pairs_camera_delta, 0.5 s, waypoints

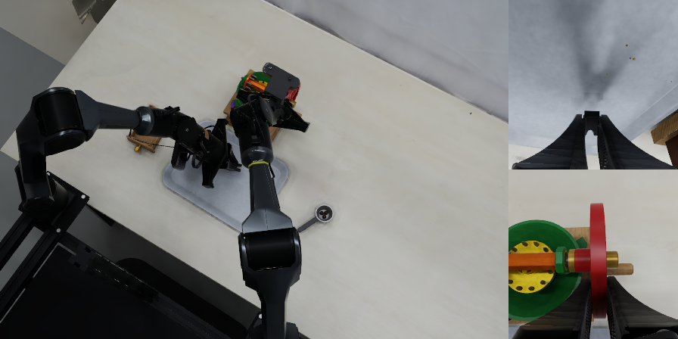R 60 -137 1229, 29 -18 94, 86 48 -17, 10. L -56 -12 1330, 47 35 81, 20 -93 29, 10. Camera 1307, 0 -31 -95

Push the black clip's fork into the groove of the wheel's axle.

R: grip=-10 | L: position x=+3 y=-1 z=-12 rotation rx=-0.9 ry=+1.4 rz=+0.1 grip=-10
